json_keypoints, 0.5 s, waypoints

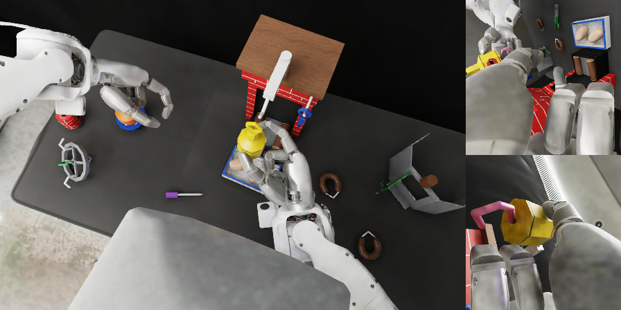R 399 16 332, 14 93 34, -99 14 1, 44, tips -50 -72 198, -49 -125 198, -22 -77 96, -3 -81 91, 17 -87 82. L 422 207 274, -45 -67 -58, 84 -11 -53, 24, tips -41 86 193, -39 116 193, -17 82 97, 2 84 90, 22 86 82. Camera 197 -12 875, 30 9 -95, 28 -96 0
{"right": {"points": [382.6, -95.6, 291.3, 431.1, 11.6, 331.2, 367.8, 20.8, 331.9], "thumb": [-49.9, -71.9, 197.8], "index": [-48.8, -125.4, 197.7], "middle": [-22.4, -77.5, 96.0], "ring": [-3.2, -81.5, 91.0], "little": [16.6, -86.7, 82.2]}, "left": {"points": [476.0, 288.0, 343.8, 440.1, 204.7, 262.4, 403.4, 209.4, 285.3], "thumb": [-40.9, 86.1, 193.0], "index": [-39.5, 116.3, 192.7], "middle": [-16.6, 81.8, 97.2], "ring": [1.8, 83.6, 90.2], "little": [22.1, 85.8, 82.1]}}

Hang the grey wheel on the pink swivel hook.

{"right": {"points": [382.8, -97.2, 292.8, 409.8, 13.1, 332.7, 390.0, 16.1, 332.9], "thumb": [-49.9, -71.7, 197.9], "middle": [-22.4, -77.6, 95.9], "little": [16.5, -86.8, 82.1]}, "left": {"points": [476.6, 364.4, 307.1, 459.4, 257.7, 249.7, 425.4, 256.2, 282.0], "thumb": [-40.5, 86.9, 192.6], "index": [-39.2, 115.5, 192.4]}}
